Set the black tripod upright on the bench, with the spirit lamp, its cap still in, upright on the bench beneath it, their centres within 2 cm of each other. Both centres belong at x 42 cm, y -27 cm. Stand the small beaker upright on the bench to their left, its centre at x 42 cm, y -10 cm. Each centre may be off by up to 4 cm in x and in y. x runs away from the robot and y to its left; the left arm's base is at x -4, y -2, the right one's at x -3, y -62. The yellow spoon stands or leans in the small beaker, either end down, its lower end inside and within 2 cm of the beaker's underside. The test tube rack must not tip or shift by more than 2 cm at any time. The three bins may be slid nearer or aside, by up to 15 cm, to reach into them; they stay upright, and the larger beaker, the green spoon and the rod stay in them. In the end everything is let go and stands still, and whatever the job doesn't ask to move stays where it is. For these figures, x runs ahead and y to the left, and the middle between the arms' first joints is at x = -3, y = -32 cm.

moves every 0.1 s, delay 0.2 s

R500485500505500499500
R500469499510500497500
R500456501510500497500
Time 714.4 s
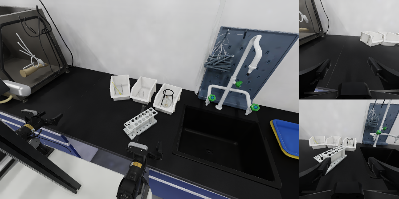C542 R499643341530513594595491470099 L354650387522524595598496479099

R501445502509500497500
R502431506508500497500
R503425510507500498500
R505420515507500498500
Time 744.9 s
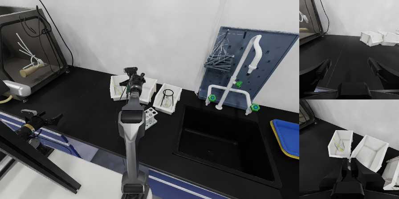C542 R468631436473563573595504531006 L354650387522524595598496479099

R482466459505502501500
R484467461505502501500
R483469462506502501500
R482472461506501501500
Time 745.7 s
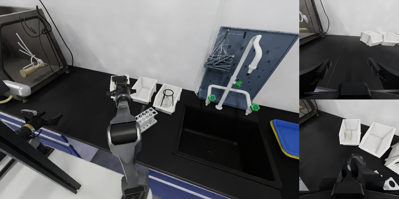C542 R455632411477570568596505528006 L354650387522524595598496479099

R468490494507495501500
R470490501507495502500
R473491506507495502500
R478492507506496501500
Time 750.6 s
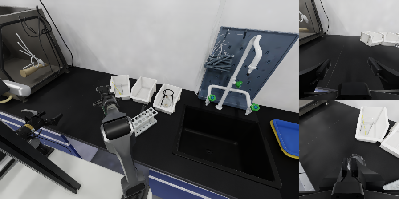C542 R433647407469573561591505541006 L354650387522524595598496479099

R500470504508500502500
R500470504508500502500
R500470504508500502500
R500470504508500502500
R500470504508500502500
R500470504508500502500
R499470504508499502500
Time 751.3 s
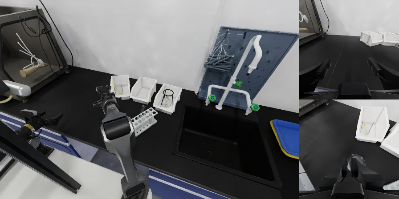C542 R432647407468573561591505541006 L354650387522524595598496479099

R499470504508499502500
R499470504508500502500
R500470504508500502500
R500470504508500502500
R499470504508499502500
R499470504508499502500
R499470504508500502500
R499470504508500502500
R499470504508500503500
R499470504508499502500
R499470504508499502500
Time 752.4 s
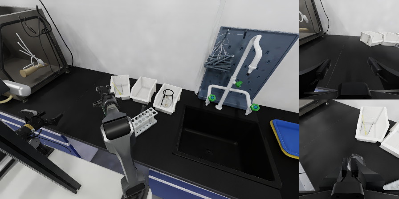C542 R433647407469573561591505541006 L354650387522524595598496479099

R499470504508499502500
R490469515510497501500
R480467525512495501500
R472467532514494500500
R468468533515493499500
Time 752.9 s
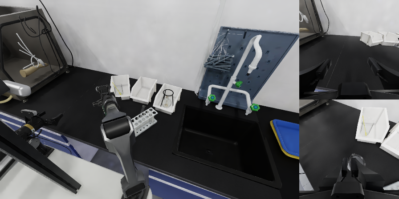C542 R431647409468572562591504542006 L354650387522524595598496479099

R467466533516493499500
R466465532517492499500
R465464531518492499500
R465462530518492499500
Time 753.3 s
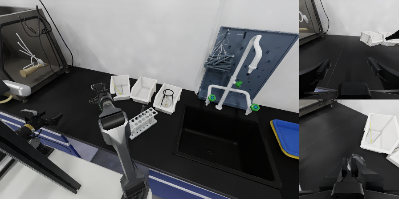C542 R421650419466570563588500548006 L354650387522524595598496479099

R464462529518492500500
R464462528519492500500
R466460525518493501500
R476455518517495502500
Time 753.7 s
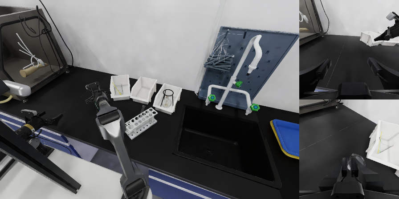C542 R409655428463567565583493555006 L354650387522524595598496479099

R481453515515496503500
R484452515515497503500
R485450515514498504500
R486451512513498504500
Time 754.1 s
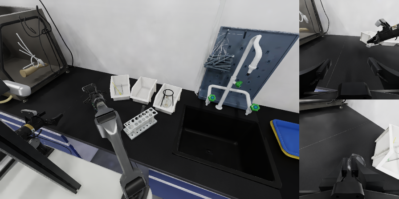C542 R401660434461564566580488559006 L354650387522524595598496479099

R489448509513499504500
R492447507512499504500
R493446507511499505500
R493445507511499505500
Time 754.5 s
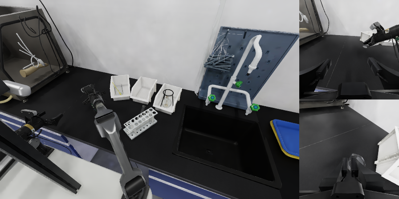C542 R398664437461563567579485560006 L354650387522524595598496479099

R493445507511500505500
R493445506511500505500
R494443504511500505500
R496440503511499505500
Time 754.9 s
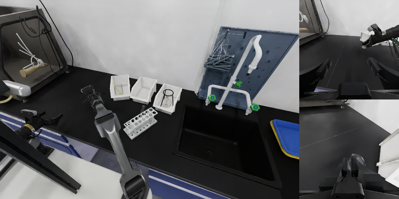C542 R396666438461563567578485560006 L354650387522524595598496479099

R498438503511499505500
R498437503511499505500
R499437503511500505500
R499437503511500505500
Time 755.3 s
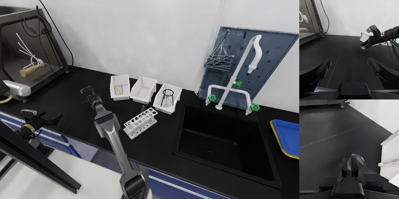C542 R395667439461563567579485560006 L354650387522524595598496479099

R499438503511500505500
R499438503511499505500
R499438503511499505500
R498438503511499505500
R499438503511500505500
R499438503511500505500
R499437503511500505500
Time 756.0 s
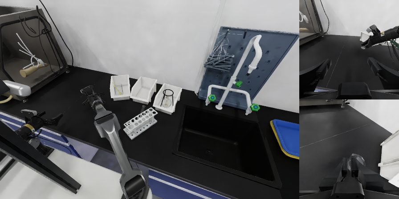C542 R395667439461563567578485560006 L354650387522524595598496479099

R499437503511499505500
R498438503511499505500
R498438503511499505500
R499438503511500505500
R499437503511500505500
R499437503511500505500
R498437503511499505500
R498437503511499505500
R499437503511499505500
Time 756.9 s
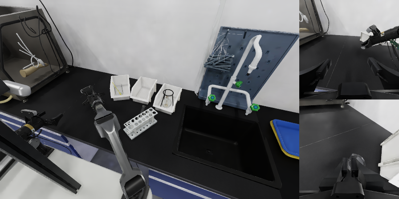C542 R395667439461563567579485560006 L354650387522524595598496479099

R499438503511500505500
R499438502511500505500
R499438503511500505500
R499438502511499505500
R498443503511499505500
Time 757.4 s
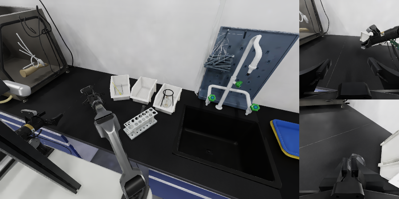C542 R395667439461563567579485560006 L354650387522524595598496479099

R498447504512499505500
R498449504512499505500
R497451505512499505500
R497450505512499505500
R497448505512499505500
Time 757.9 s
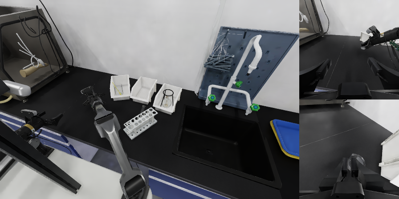C542 R395669439461563567579485560006 L354650387522524595598496479099

R497446505512499505500
R497446505512499505500
R497444505512499505514
R497444505511499504509
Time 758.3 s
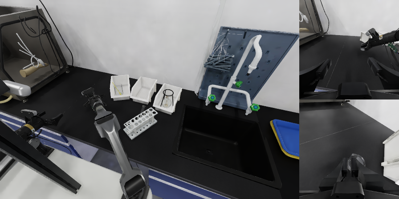C542 R395672439461563567578485560006 L354650387522524595598496479099

R498444504511499504500
R498443504511499504500
R498441505511499504500
R498441505511499505500
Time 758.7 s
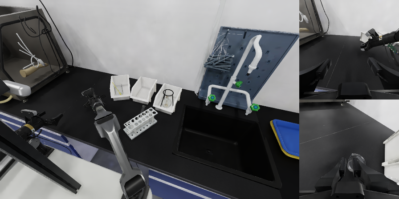C542 R395673439460562567578485560015 L354650387522524595598496479099

R498441504511499505500
R498441504511499505500
R498441505511499505500
R498441505511500505500
R498441505511500505500
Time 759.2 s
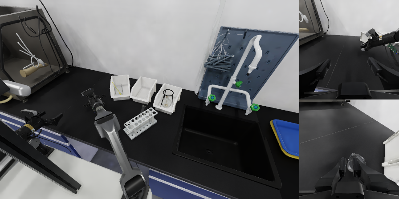C542 R395673439460562567578484561015 L354650387522524595598496479099

R498441505511500505500
R498441504511499505500
R497441504511499505500
R497441504511499505500
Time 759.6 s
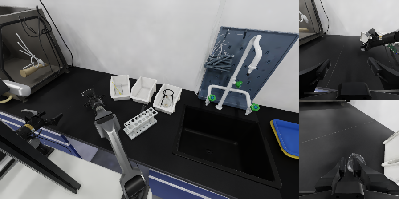C542 R395673439461562568578484560015 L354650387522524595598496479099

R498441504511499505500
R497441504511499505500
R498441504511500505500
R498441505511500505500
R497441504511500505500
R497441504511499505500
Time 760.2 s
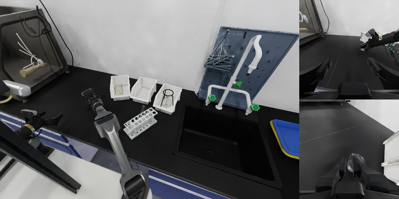C542 R395673439461562568578484560015 L354650387522524595598496479099

R497441504511499505500
R497441504511499505500
R497441504511499505500
R497441504511499505500
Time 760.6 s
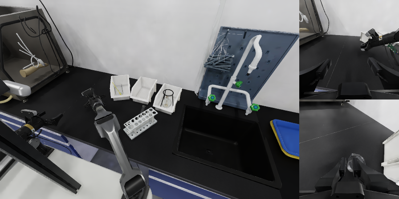C542 R395673439461562568578483560015 L354650387522524595598496479099

R497441504511499505500
R497441504511499505500
R497441504511499505500
R497444504510499505500
R498451503508500505500
R499464502506500504500
R499475501504500503500
R500479501503500502500
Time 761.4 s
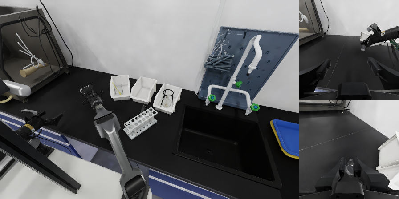C542 R394664440459557571578482560015 L354650387522524595598496479099

R500480501503500502500
R503464497503500502500 L501488501505500499500
R506449494503500502500 L503476502509501498500
R520448493502502502505 L503468502512501497500
R533453493502503502505 L503459502515501495500
